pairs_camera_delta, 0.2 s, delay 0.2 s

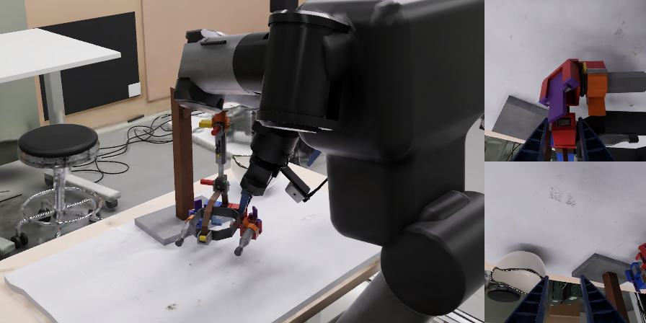R 166 -7 1556, -48 70 53, -39 38 -84, 33. L 3 102 1467, -31 80 52, -31 43 -85, 29. Camera 768, 0 -92 -40

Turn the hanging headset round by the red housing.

R: position x=+0 y=+0 z=+0 rotation rx=+0.0 ry=+0.0 rz=+0.1 | L: position x=-1 y=+2 z=+0 rotation rx=-0.2 ry=-0.1 rz=-0.3 grip=-1
